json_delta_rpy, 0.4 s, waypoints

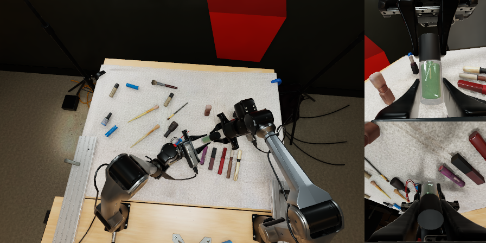R 318 -73 123, -8 55 -83, -85 -47 -23, 30. L 314 -43 77, 49 -87 -3, -85 -47 -23, 29. Camera 80 47 904, 35 2 -94, 8 -100 1

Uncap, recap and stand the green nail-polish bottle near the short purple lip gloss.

{"right": {"position": {"x": -4.3, "y": -9.6, "z": 14.7}, "rotation": {"roll": -0.8, "pitch": -1.3, "yaw": -1.0}, "grip": 0.24}, "left": {"position": {"x": -1.5, "y": -4.2, "z": 7.3}, "rotation": {"roll": -0.8, "pitch": -0.8, "yaw": -1.0}, "grip": 0.00}}
